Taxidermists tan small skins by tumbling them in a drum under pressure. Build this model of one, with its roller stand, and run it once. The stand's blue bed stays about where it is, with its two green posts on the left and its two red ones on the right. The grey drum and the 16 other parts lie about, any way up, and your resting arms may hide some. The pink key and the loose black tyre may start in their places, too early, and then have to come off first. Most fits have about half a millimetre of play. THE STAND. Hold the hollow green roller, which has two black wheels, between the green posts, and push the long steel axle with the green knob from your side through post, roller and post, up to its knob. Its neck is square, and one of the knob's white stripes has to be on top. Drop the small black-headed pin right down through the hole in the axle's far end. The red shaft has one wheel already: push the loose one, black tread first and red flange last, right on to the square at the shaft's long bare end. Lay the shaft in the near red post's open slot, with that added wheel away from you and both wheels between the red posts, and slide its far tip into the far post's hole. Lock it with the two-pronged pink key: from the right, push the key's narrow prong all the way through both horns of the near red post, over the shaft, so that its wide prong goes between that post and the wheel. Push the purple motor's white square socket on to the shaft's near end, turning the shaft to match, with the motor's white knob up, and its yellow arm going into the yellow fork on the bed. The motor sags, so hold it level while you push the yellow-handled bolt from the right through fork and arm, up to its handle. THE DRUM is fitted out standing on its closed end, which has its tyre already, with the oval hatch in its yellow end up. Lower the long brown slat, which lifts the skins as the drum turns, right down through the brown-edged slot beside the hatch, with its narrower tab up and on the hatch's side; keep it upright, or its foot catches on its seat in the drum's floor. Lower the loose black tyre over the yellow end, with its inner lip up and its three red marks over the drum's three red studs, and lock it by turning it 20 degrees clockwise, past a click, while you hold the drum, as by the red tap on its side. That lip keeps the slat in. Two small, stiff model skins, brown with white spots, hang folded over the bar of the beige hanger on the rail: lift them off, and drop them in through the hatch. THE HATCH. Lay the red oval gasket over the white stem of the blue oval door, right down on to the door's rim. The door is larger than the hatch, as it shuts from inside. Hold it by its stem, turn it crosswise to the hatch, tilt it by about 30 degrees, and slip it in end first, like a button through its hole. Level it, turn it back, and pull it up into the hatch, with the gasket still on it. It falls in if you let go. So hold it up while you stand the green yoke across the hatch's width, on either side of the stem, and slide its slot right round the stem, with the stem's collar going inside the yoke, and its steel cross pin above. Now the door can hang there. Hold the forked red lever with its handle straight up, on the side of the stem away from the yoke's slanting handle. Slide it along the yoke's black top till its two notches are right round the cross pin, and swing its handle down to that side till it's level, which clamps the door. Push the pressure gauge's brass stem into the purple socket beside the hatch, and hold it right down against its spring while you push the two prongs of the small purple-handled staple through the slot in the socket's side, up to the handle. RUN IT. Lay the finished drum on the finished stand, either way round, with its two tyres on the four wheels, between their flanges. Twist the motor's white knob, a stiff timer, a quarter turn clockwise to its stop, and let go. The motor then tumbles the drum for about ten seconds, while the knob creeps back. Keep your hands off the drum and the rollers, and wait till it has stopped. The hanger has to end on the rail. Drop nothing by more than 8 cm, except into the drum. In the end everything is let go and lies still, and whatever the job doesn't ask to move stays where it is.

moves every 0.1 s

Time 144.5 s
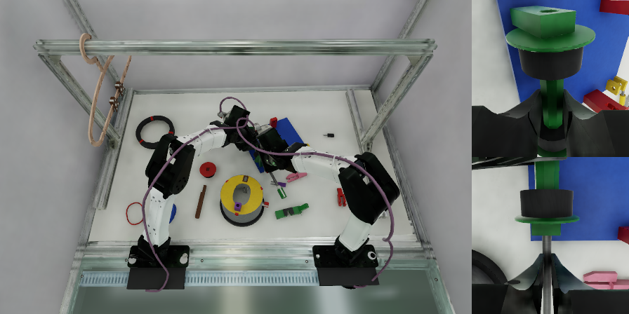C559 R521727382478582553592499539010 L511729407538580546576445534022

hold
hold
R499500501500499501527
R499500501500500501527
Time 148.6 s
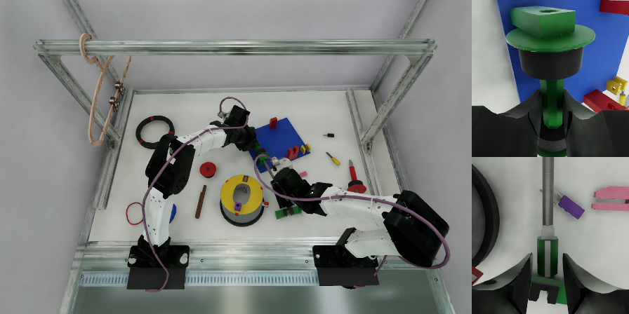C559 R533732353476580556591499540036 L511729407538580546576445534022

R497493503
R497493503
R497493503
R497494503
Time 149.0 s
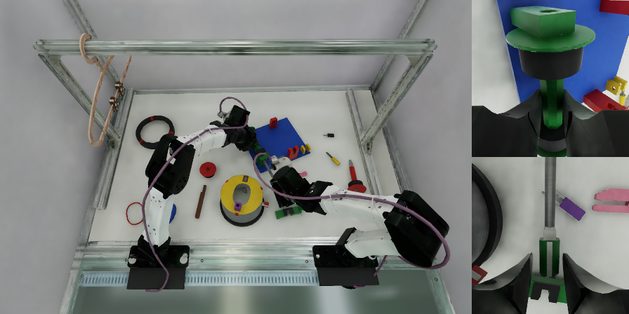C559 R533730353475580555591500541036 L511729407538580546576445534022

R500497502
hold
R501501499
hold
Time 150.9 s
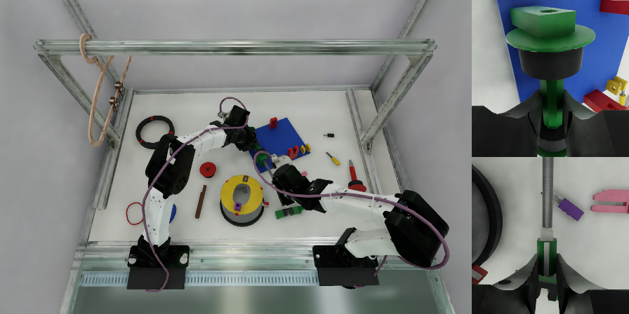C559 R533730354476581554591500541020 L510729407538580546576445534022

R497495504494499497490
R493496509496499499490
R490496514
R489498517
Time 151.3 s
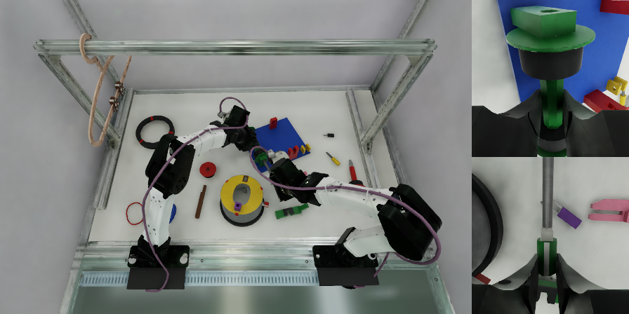C559 R532729357478583552591498541020 L510729407538580546576445534022

R488498519
R489498519
R488498519
R488498519
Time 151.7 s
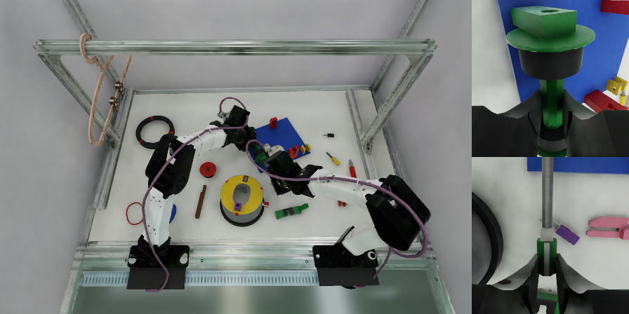C559 R529729362479584551591498541020 L510729407538580546576445534022

R487498520
R489498515
R490497514
R491497512
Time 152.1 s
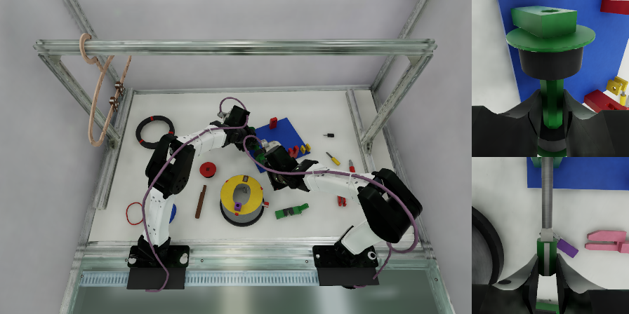C559 R528729367479584551591498541020 L510729407538580546576445534022

R490497513
R490497511
R491497511
R491498510
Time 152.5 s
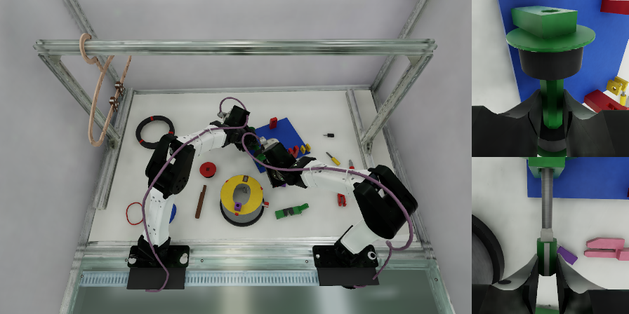C559 R527729369479584550591498541020 L510729407537580546576445534022

R491498512
R491498512500500502490
R492498510
R493498507
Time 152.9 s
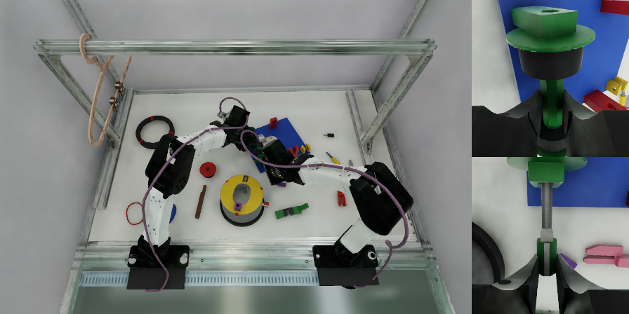C559 R526729371480584550591498541020 L510729407537580546576445534022

R494498505
R495498504
R495498504
R495498503
R496498502
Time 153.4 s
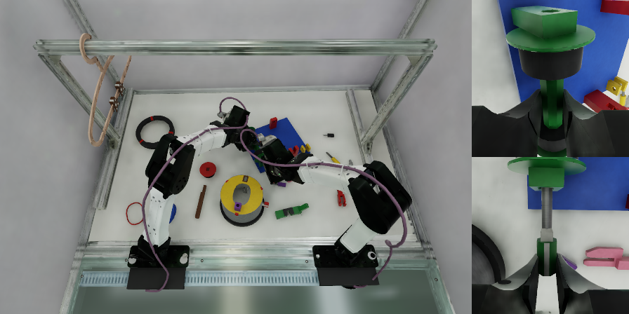C559 R525729372479584550591498541020 L510729407537580546576445534022

R496498501
R497498501
R497498501
R498498501
R498498501
R498498501
R498498501
R498499501
R498499501
R498498501
R498499501
R499499501
R499499501
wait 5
R498499504
R497498506
R495498509
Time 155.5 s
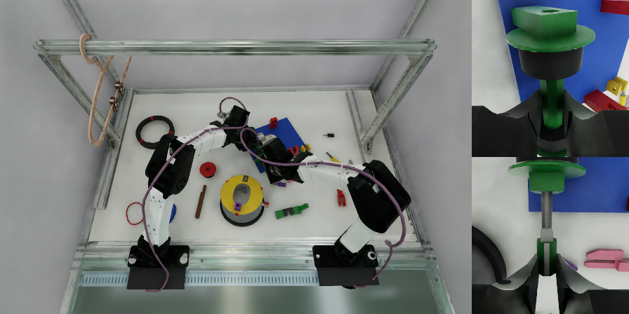C559 R525729373479584550591499540020 L510729407537580546576445534022

R494498510500500501490
R494498510
R495498509
R496498508
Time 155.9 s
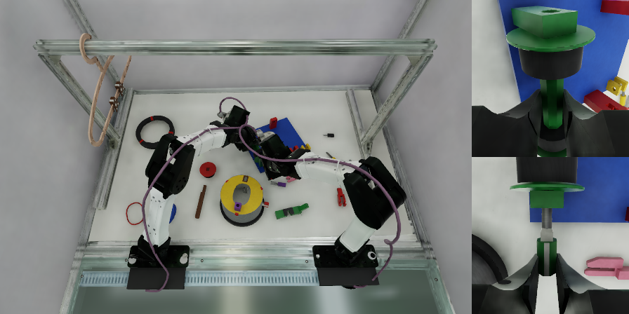C559 R523729376478584550592500540020 L510729407537580546576445534022

R496498508
R497498508
R497498508
R497498508
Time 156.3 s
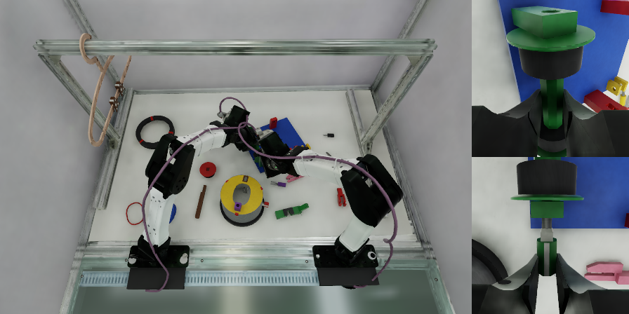C559 R522729378478584550592500540020 L510729407537580546576445534022

R496498509
R494498511
R494498512
R495498509
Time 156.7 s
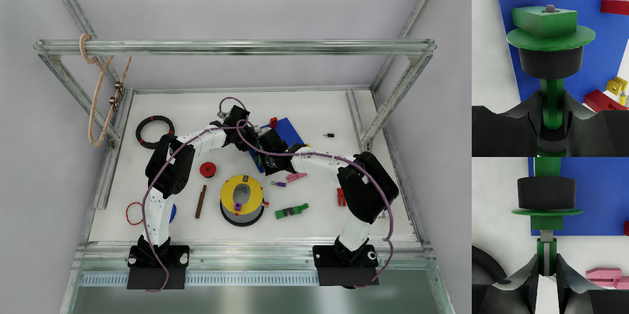C559 R521729381478584550592500539020 L510729407538580546576445534022

R496498509
R496498509501499500490
R497498509
R496498509
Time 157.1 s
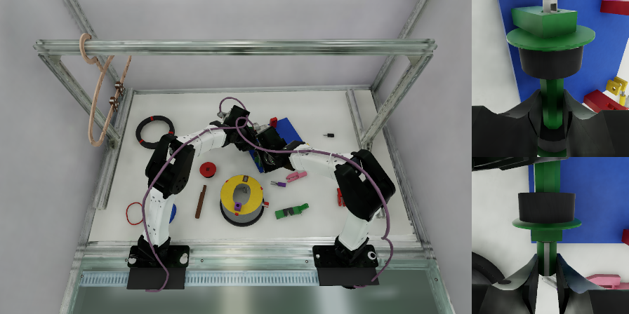C559 R520728383478584550592500540020 L510729407538580546576445534022

R496498509
R496498509
R496497509
R495495509503499501490
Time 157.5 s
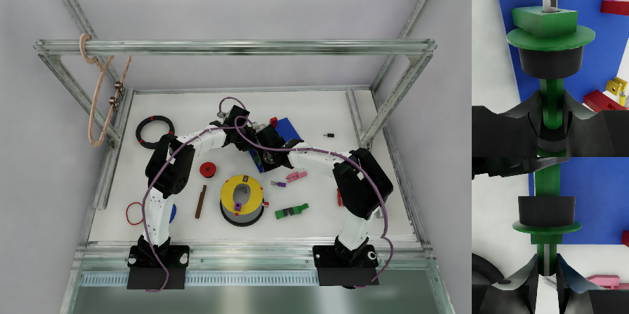C559 R520729383479585549592500540020 L510729408537580546576445534022

R496497506502499501490
R497499503
R498500502501499500490
R498499503
R498499504
R498499504
R497499504
R498500501
R500502499499499499490
R500502499
R501502499
R500502499
R500502499
R501502499
R501502500
R501502500
R500502499
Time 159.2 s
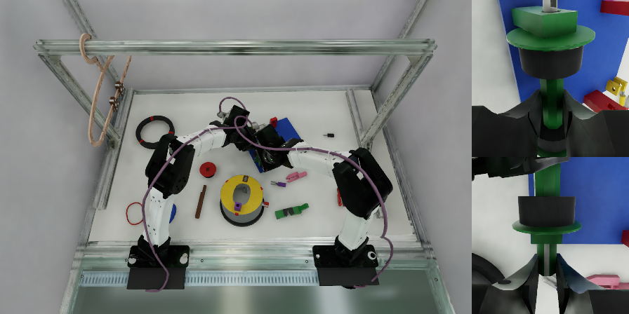C559 R520729383479585548592500540020 L510729408537580546576445534022

R500502499
R500502499
R500502499500499500518 L500500499500501500518
R500502499500499500518 L500500499500501500518
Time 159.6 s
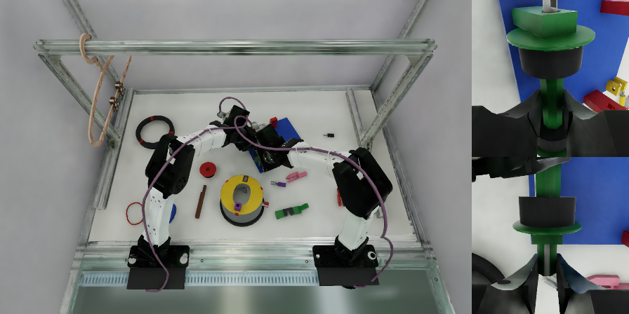C559 R519728384478584549591501540028 L510729408538580547576444534030

R500502499500499500516 L500500499500501500516
R507507494498500497500 L500501498
R511510490496501495500 L499502497
R511510490496501495500 L499502497
R511510490496501495500 L499502497
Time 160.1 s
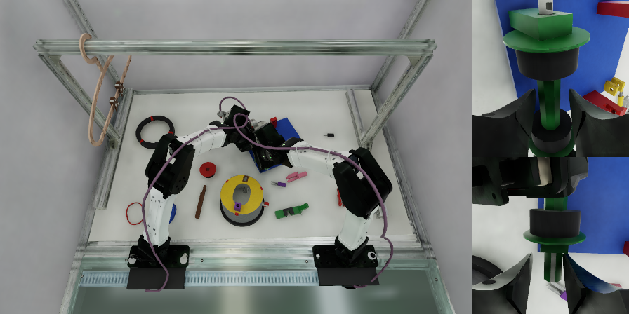C559 R517727386475583550591502542037 L511729408538580547576444534038

R511510490496501495500 L499502497
R510509491496501496500 L499502497
R512499488495501495500 L491496495497501501500
R514488485493501494500 L482490492494502503500
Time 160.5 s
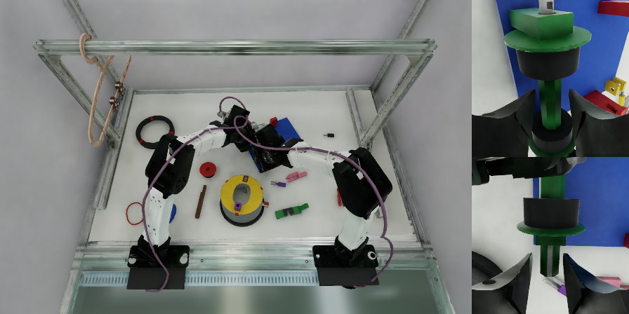C559 R520729383478586547591500541037 L510729408537580546576445534038

R513473486494499493500 L472479494494502503500
R511458492496497495500 L466465499496502502500
R521446497499490493500 L456453500502504503500
R534443498500485490500 L446449497505506505500
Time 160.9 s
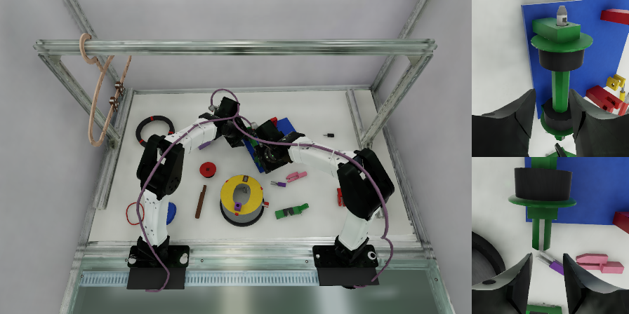C559 R525723379485591539589495545037 L500720409535582546578448534038

R547448501498479486500 L438448488507508507500
R552454506496474483500 L432451479507510509500
R554464524492467481500 L428459469506511512500
R555471538489462480500 L428465464505511513500
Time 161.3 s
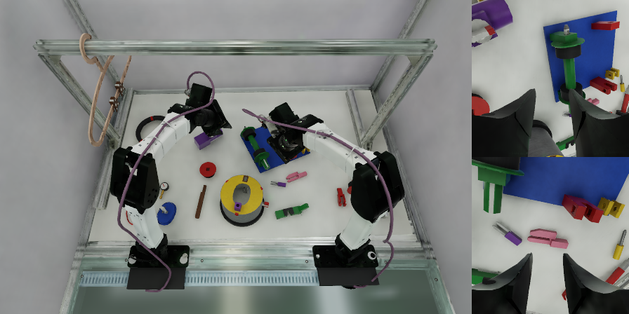C559 R541710385493594534576483563037 L479699407532577555583449523038

R556486552486459481500 L429471457504511514500
R557502555483458482500 L431474452504512515500
R558514549481458486500 L433478445504512516500
R558518547481458489500 L435481441504512517500
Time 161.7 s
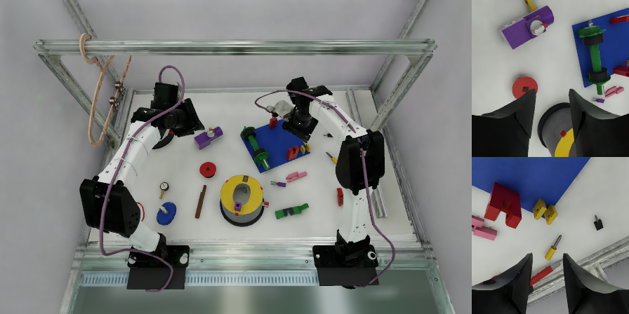C559 R560712405503598520548481586037 L457685396525575561591460512038

R559522541482460494500 L439487435504512518500
R559525537482462497500 L442491431504513518500
R555527527484466500500 L447497428503512519500
R549527520486470503500 L451500426503512520500
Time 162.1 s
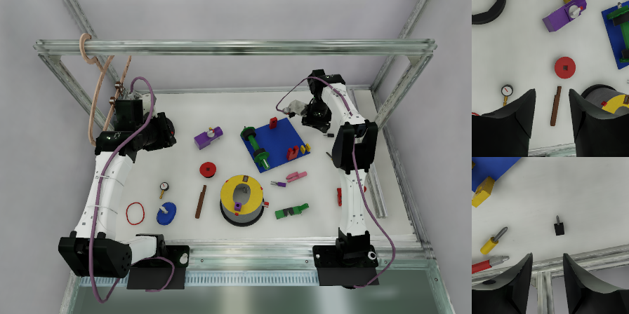C559 R580722420505600506519493598037 L437676376516571569597476502038

R537523512489478504500 L461506432502511519500
R528517511493484504500 L468510438501510518500
R512508505496490504500 L479513453500507514500
R502501500498493504500 L486513466500505510500
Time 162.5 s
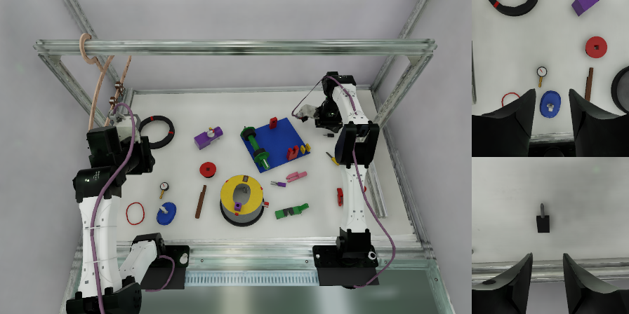C559 R592730424505600500506499600037 L426672358505565576600495497038

R495495496498496504500 L494514482498504505500
R492494497499497504500 L499514492496503501500
R492494497499499504500 L502516500494503499500
R492494497499499504500 L503517501493503498500
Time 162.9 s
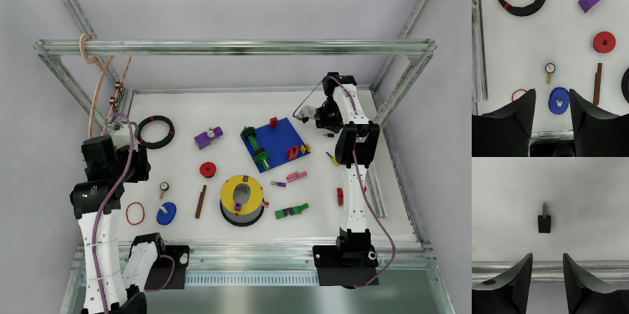C559 R592730424504600499503501600037 L424671354503563578600501495038

R493494498500500504500 L503516502494502497500
R495495499 L503516502494502497500
R496496500 L503514502494501497500
R498496500 L502508502496501498500
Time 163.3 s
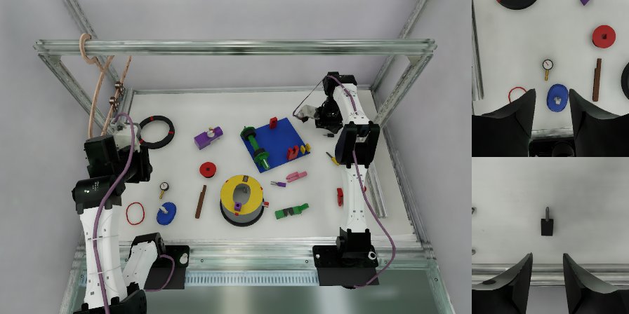C559 R590729423501600499503501600037 L425675354505567574600499494038

R500496500 L501503501
R500496501 L501500500
R500496501
R500496500
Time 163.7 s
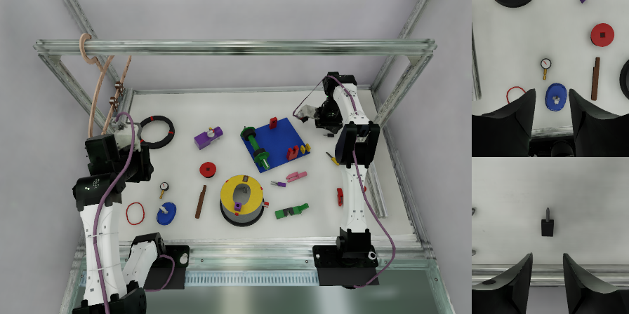C559 R590729423501600499503501600037 L425675355506568573600498493038

R500496500
R500496500
R500496500
R500497500
R500498501
hold
